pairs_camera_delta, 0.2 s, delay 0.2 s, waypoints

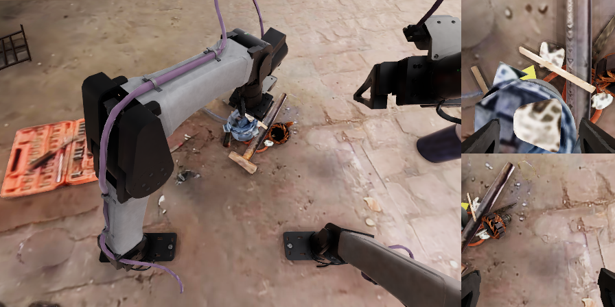R 293 -112 320, 0 -11 99, 100 -3 0, 90. L 66 -132 531, 14 17 97, 84 50 -21, 58. Camera 554, 0 -38 -92

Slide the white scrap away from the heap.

L: position x=-1 y=+4 z=+5 rotation rx=-0.4 ry=-0.3 rz=+0.1 grip=-1
